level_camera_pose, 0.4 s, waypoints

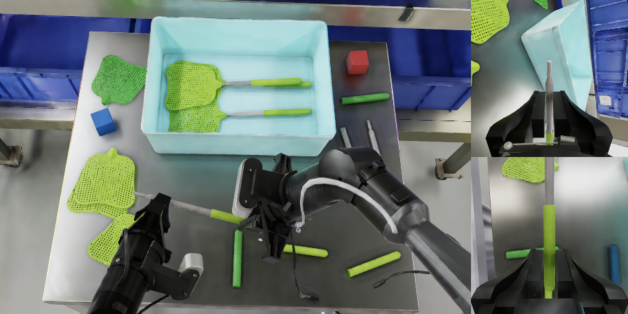R 43 742 230, -50 87 0, 15 8 99, 12. L -87 715 243, 21 44 87, 29 -88 37, 8. Camera 842, 3 91 41, 100 -3 0
R511686307450587500515508599012 L478679311521544587529412537008

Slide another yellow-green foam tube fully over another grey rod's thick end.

R504680311442582506517505598006 L486680307531547583532413537000
